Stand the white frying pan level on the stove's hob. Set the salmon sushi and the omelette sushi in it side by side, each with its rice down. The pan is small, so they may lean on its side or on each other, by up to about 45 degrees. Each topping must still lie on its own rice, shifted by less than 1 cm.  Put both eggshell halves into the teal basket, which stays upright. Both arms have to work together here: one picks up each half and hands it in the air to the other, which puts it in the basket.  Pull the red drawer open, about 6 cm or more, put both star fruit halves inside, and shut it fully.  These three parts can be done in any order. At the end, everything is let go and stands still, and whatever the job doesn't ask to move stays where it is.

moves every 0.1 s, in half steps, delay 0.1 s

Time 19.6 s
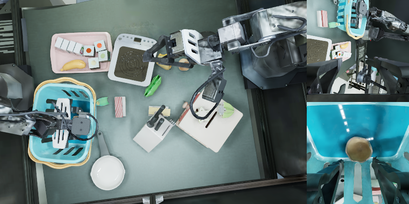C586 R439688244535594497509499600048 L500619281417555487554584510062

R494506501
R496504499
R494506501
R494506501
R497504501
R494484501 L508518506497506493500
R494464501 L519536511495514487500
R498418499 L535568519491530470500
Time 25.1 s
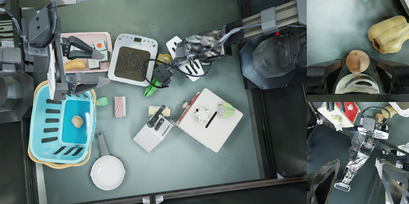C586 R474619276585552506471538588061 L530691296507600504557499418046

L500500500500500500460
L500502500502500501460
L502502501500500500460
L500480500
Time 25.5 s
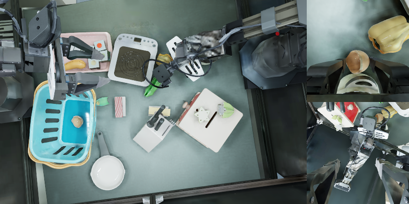C586 R474619276585552506471538588061 L530691296507600504557499418044

L500460500
L480420494504490515490
L457388488506480531490
L427370473510462550490
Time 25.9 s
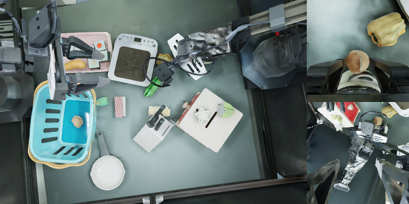C586 R474619276585552506471538588061 L530684297504600505559502419044

L409366460512452561490
L400370455512446568490
L399370454512446571490
L396372454511448573490
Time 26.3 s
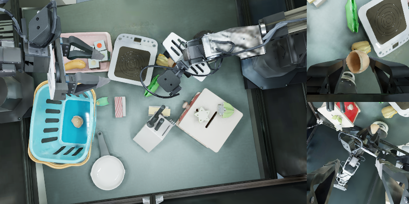C586 R474619276585552506471538588061 L516665292470595508574529440044

L398372451512448571490
L399370454511450570490
L401366450510450567490
L414378456506460555490
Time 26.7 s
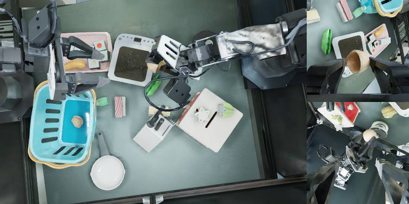C586 R474619276585552506471538588061 L499647285434575499572562469044

L428392464501472544490
L446416476498484532490
L458438484497490522490
L473460489497496512490
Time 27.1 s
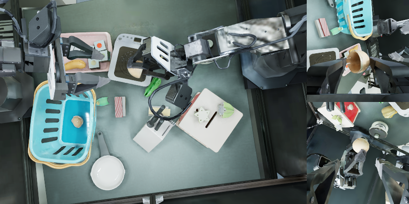C586 R474619276585552506471538588061 L489632280420559488560579485044

L484474494496500507490
L491480496497500505490
L491480496497500505490
L491480499497500505490
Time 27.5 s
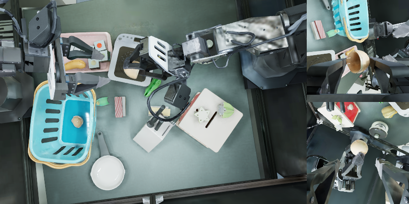C586 R474619276585552506471538588061 L487630279419557487558580485044

L491480499497500505490
L491480499497502505490
L492482497497502505490
L492484497
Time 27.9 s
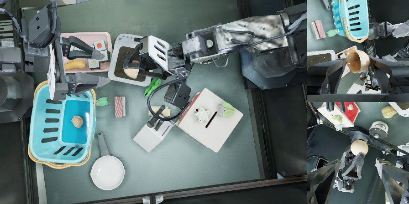C586 R474619276585552506471538588061 L487630279419557486558580485044

L492482494
L492482494
L492482494
L492482494
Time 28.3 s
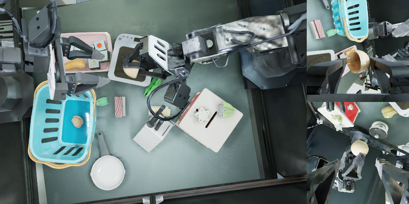C586 R474619276585552506471538588061 L487630279419557487558580485044

L493484496
L492482497
L492482494
L493484496
L493484496
L492482494
L492482494
L492482494
L492484494
L491484496
L494488494
L498492496
L498492496
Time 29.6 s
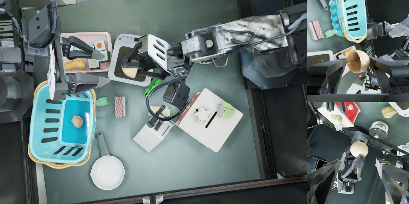C586 R474619276585552506471538588061 L486629279418556487557580484044

L498490496
R516512501 L498492496
R529522503 L498494499
R545530504 L498492499
R552532506 L499492497
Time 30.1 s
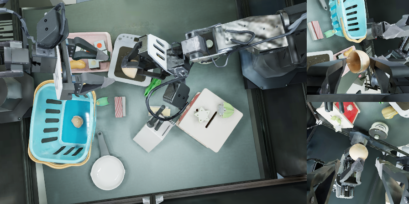C586 R477621276585552506471538588061 L486629279418556487557581484044

R551532503 L499494497
R547526505 L499494497
R539518502 L499494497
R535516502 L499494497
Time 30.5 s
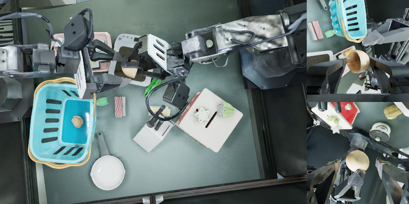C586 R485627277585552506471538588061 L486629279418556487557580484044

R521504502 L498494499
R510500499 L498494499
R504496498501500498460 L499492497
R501496498501500498460 L499494497
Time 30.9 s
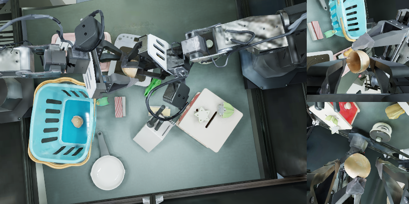C586 R489629278585552506471537588055 L486629279418556487557581484044

R501498498501500498460 L499494497
R501496498501500498460 L498494496
R499496497501500498460 L498494496
R499496497501502498460 L498494496
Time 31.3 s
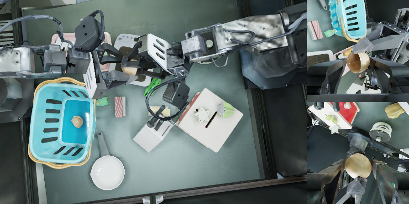C586 R489629278585552506471537588044 L486629279418556487557581484044

R499496497 L501494496
R500496500 L499496497
R499494497 L498494496499500502520
R498496499 L498494496499500502520
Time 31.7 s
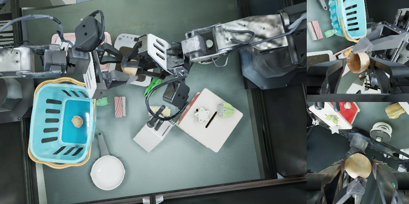C586 R489629278585552506471537588044 L486629279418555487557581484045

L498492496499500502517
R498496499 L499498497
R498496499 L499498497
hold
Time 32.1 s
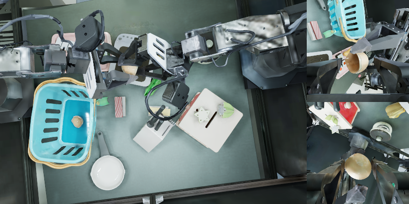C586 R489629278585552506471537588044 L486628279418555487557581483062

hold
L518488498
L537476503
L560462507
L577462511
L568468510
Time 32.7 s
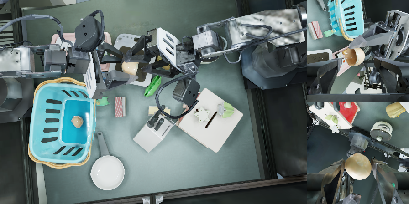C586 R489629278585552506472537588044 L492623280417554487556581483062

L554482505
L532496502
L517506500
L508510498
